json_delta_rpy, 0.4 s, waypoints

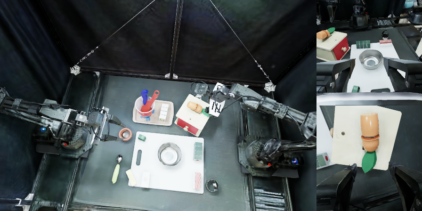R 168 -180 196, 16 24 -96, 96 -24 10, 52. L -20 186 255, -8 -93 -37, -99 10 -3, 46. Camera -274 25 1056, 44 3 -90, 10 -100 1

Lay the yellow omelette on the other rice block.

{"right": {"position": {"x": -18.5, "y": -33.1, "z": 20.8}, "rotation": {"roll": 8.9, "pitch": -4.1, "yaw": 0.0}, "grip": 0.84}, "left": {"position": {"x": -25.9, "y": 6.5, "z": -28.9}, "rotation": {"roll": 15.5, "pitch": -5.5, "yaw": -8.2}, "grip": 0.72}}
